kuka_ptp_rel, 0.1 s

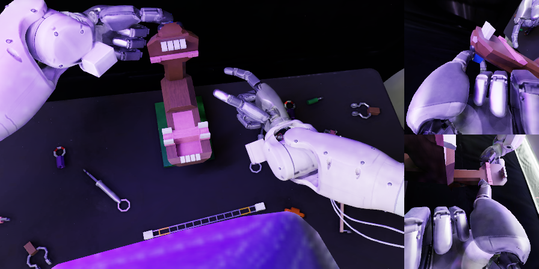R joints 69 -43 -6 83 -4 -29 23, 566 -84 177, 42 91 5, -79 34 52, 94, tips -61 -40 194, -64 -156 199, -27 -77 97, -7 -80 92, 12 -87 82. L joints 98 -27 -7 55 13 13 -32, 622 13 336, -8 -99 -6, 49 2 -87, 20, tips -46 77 188, -44 112 194, -27 81 96, -7 82 90, 12 88 79. Camera 173 13 798, 42 -6 -91, -13 -99 0

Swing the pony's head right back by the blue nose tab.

L: PTP_REL {A1 1.57, A2 0.76, A3 -3.30, A4 -1.04, A5 2.75, A6 0.62, A7 0.54}
L: GRIP(18.1)
